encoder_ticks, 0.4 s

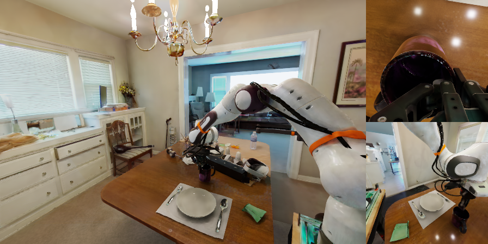R joints -24 45 -1 -91 1 139 45, 636 -295 101, 2 -1 -100, 95 31 2, 10. Camera 147 516 627, 60 -77 -21, -79 -61 -1
1772,2559,2040,1008,2064,3630,2559,10

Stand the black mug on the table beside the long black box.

1773,2530,2040,989,2063,3608,2560,0
